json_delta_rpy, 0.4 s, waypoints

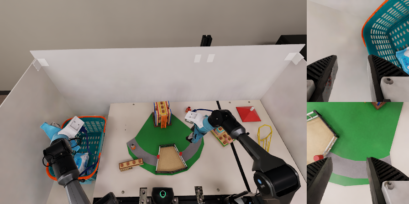R 309 -124 145, 18 32 -93, 84 -55 -3, 50. L 267 476 282, 64 46 -61, -29 -60 -75, 43. Camera -80 70 905, 63 0 -78, -2 -100 -1

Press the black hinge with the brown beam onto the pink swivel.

{"right": {"position": {"x": -53.2, "y": 154.9, "z": 3.3}, "rotation": {"roll": 3.5, "pitch": -1.9, "yaw": 17.6}, "grip": 0.53}, "left": {"position": {"x": 0.2, "y": -0.1, "z": -0.2}, "rotation": {"roll": -0.1, "pitch": 0.0, "yaw": 0.0}, "grip": 0.47}}
